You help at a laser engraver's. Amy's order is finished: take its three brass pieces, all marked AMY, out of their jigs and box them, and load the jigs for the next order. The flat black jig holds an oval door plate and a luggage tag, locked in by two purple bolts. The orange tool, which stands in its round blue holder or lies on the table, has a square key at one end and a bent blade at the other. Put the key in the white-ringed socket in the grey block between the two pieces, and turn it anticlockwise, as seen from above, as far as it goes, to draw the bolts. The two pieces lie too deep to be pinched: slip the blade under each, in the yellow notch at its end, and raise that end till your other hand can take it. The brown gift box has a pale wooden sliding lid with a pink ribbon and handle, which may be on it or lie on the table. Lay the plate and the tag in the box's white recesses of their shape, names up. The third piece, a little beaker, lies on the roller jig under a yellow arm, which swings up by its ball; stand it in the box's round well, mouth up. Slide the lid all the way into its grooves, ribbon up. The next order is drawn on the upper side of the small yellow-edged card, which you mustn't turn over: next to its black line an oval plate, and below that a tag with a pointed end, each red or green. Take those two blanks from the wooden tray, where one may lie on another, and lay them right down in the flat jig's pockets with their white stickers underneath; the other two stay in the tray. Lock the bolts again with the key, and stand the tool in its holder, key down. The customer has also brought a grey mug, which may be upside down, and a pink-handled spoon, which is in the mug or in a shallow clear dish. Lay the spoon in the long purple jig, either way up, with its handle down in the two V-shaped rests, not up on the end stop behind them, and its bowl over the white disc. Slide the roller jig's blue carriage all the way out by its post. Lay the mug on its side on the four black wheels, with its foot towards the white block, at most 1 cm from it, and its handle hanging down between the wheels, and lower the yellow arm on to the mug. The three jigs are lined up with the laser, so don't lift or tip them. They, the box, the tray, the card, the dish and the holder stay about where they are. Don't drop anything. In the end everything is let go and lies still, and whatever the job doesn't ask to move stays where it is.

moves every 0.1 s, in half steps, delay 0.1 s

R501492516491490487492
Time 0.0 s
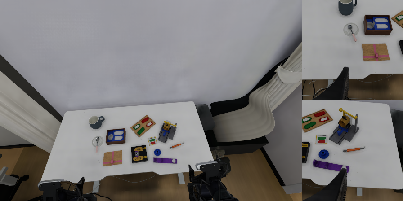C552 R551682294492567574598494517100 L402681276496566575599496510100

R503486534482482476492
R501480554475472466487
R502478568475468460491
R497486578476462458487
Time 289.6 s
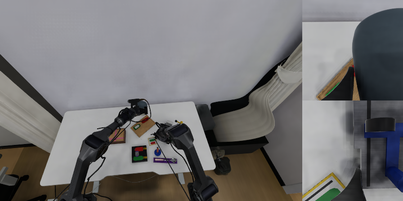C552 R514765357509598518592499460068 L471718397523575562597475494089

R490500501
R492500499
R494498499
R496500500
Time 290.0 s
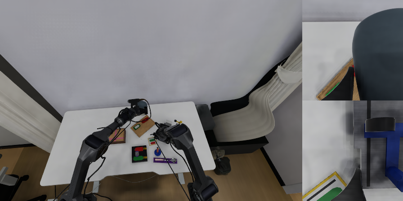C552 R513765357509598518592499461068 L471718397523575562597475494089

R496500500
hold
hold
hold
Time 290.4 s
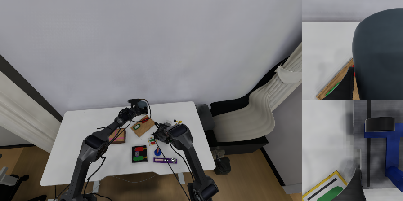C552 R513765357509598519593499462068 L471718397523575562597475494089

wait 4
R502500500500500500514
R502500500500500500511
R502500500500500500508
R510500499
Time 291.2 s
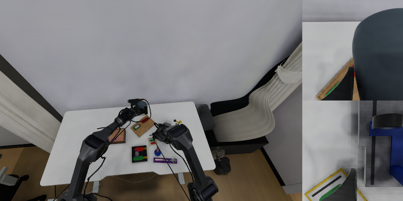C552 R511765358507598519593500464079 L471718397523575562597475494089

R510500499
R510500499
R510486499504506496500
R510470499511506493500
R510470499511506493490
R506474501510502495490
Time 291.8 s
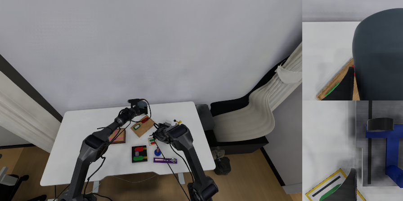C552 R512763358509597523593501463076 L471718397523575562597475494089

R508484499506502495480
R508490499502502496484
R510492501502502496480
R512490503502502496486
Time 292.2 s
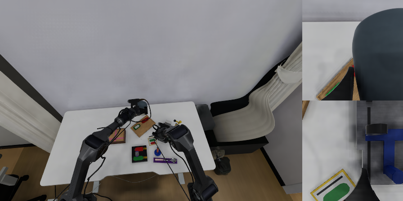C552 R512761359510596527593501463051 L471718397523575562597475494089

R512492501502504496494
R512494499
R512496497
R510496497
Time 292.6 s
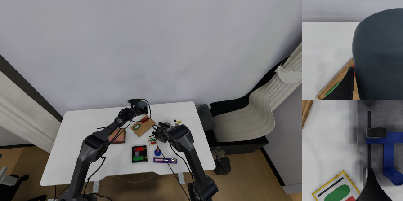C552 R512760360510595528593501463041 L471718397523575562597475494089

R510496497
R510496497
R508498497
R506500497
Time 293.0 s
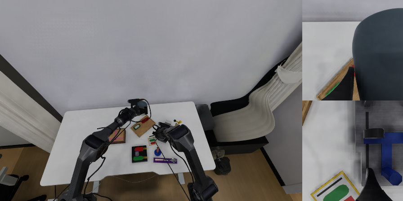C552 R513759359511595528593501462041 L471718397523575562597475494089

R502500498
hold
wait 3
R500500500500498500492
R500500500500498500492
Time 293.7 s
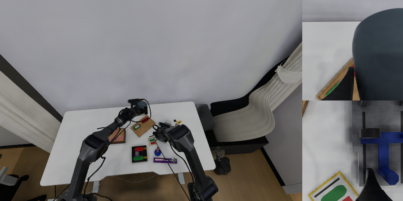C552 R513759359512595528592500461041 L471718397523575562597475494089

R500500500500500500485
R500500500500500500485
R500500500500500500485
R500500500500500500487
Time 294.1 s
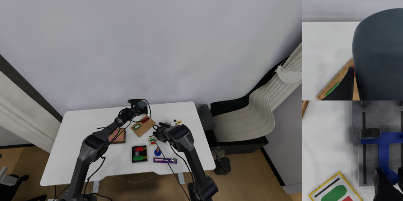C552 R513759359512595528592500462019 L471718397523575562597475494089

R500500500500500500490
R500500500500500500491
R500500500500500500495
R500500500500500500495
